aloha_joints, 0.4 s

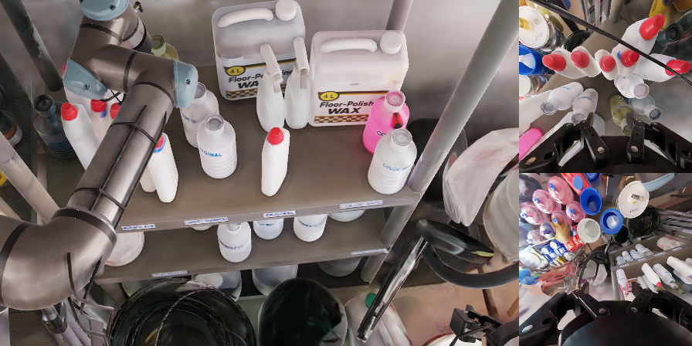R joints 46 -127 110 -95 -69 -42, 379 -318 532, 50 1 -87, -3 100 0, 88. L joints 91 -55 70 -116 -93 22, 769 398 272, 19 -5 -98, 36 93 2, 70. Camera 86 -46 1546, 38 11 -92, 28 -96 0
[1.584, -0.956, 1.224, -2.024, -1.622, 0.382, 0.80, 0.795, -2.212, 1.915, -1.656, -1.209, -0.729, 1.00]

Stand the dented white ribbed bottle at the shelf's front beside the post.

[1.733, -0.881, 1.097, -1.927, -1.670, 0.592, 0.80, 0.795, -2.212, 1.915, -1.656, -1.209, -0.729, 1.00]
